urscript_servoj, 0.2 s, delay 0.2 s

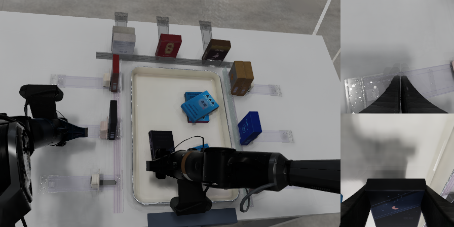R joints 67 109 -62 -27 32 -96, 208 45 51, 34 21 -92, -8 98 19, 50. L joints 9 100 -30 -94 24 104, 310 266 17, 45 -31 -84, -16 -95 27, 0. Camera -8 199 719, 45 -23 -87, -9 -97 21
servoj([1.1769, 1.8954, -1.0807, -0.4794, 0.5545, -1.6730]) # right
rq_move(128) # right
servoj([0.1580, 1.7504, -0.5254, -1.6414, 0.4120, 1.8115]) # left
rq_move(255) # left

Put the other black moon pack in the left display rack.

servoj([1.1040, 1.8495, -1.0173, -0.5084, 0.3236, -1.3559]) # right
rq_move(140) # right
servoj([0.1531, 1.7592, -0.5076, -1.6400, 0.3944, 1.8243]) # left
